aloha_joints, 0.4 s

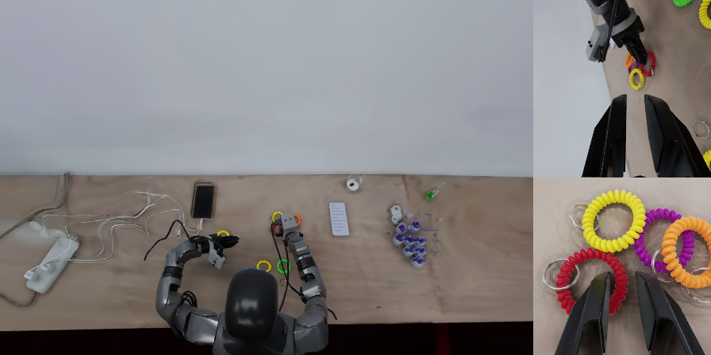R joints -53 -14 20 36 29 40 -1, 408 -75 11, 65 25 -71, 34 -94 -2, 19. L joints -31 51 -10 19 18 -60 -38, 300 98 129, 37 -85 -37, -36 23 -91, 14. Camera -92 -14 1211, 52 2 -85, 6 -100 2
[-0.546, 0.896, -0.170, 0.336, 0.322, -1.050, -0.658, 0.17, -0.921, -0.238, 0.350, 0.634, 0.513, 0.697, -0.018, 0.23]

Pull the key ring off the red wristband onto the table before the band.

[-0.513, 0.860, -0.161, 0.240, 0.392, -0.988, -0.643, 0.18, -0.931, -0.231, 0.356, 0.674, 0.503, 0.676, -0.011, 0.00]
